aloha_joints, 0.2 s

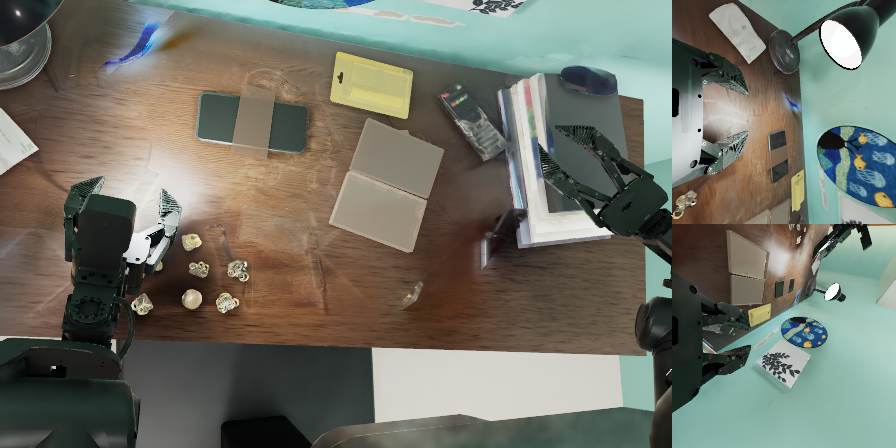R joints 23 -17 -28 -80 5 -45 57, 336 -332 194, 73 60 -33, 68 -57 46, 31. L joints 42 11 0 -115 4 18 -6, 284 229 67, 74 -14 -65, -19 -98 0, 72. Camera 147 194 856, 10 -29 -95, -3 -96 29
[0.736, 0.198, 0.008, -1.999, 0.066, 0.312, -0.101, 0.76, 0.393, -0.293, -0.486, -1.393, 0.090, -0.778, 0.994, 0.33]

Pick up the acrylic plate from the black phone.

[0.671, 0.149, -0.098, -2.004, 0.023, 0.397, -0.026, 0.77, 0.303, -0.294, -0.426, -1.157, 0.243, -1.147, 0.913, 0.32]
